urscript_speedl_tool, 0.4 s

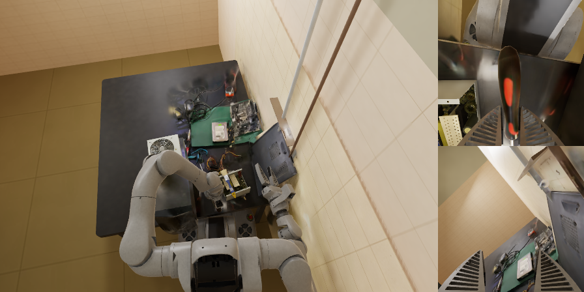R 199 1215 583, -25 11 96, 75 65 12, 78. L -57 1466 529, -5 98 17, -94 1 -34, 24. Camera 1537, -2 86 51, 100 2 0

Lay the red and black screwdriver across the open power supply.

speedl(in_tool([0.000, 0.000, 0.000, 0.00, 0.00, 0.00]), a=5) # right
rq_move(90) # right
speedl(in_tool([-0.017, 0.001, -0.054, 0.00, 0.00, 0.00]), a=5) # left
rq_move(225) # left
